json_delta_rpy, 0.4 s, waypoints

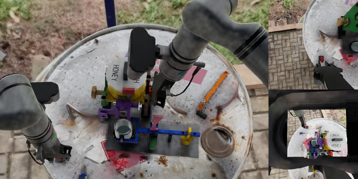R 394 3 154, 1 25 -97, 100 -2 1, 0. L 278 237 36, 1 0 -100, 0 -100 0, 27. Camera 12 29 846, 51 2 -86, 4 -100 0

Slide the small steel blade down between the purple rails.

{"right": {"position": {"x": -0.1, "y": 0.1, "z": -0.2}, "rotation": {"roll": 0.0, "pitch": -0.1, "yaw": 0.0}}, "left": {"position": {"x": -0.8, "y": -0.6, "z": -16.0}, "rotation": {"roll": -0.1, "pitch": 0.1, "yaw": 0.0}, "grip": 0.42}}
